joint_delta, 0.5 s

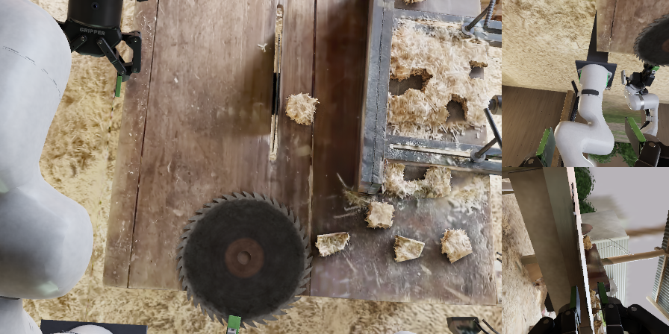R joints -26 -61 150 -129 -34 111 73, 94 26 5, 99 -10 0, 0 0 100, 27. L joints -21 13 14 -93 4 61 -11, 418 267 362, -68 19 -71, 1 -96 -27, 87. Camera 66 -9 1215, 28 2 -96, 6 -100 0

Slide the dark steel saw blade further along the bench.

R537489488521545483468499 L500500500500500500500501
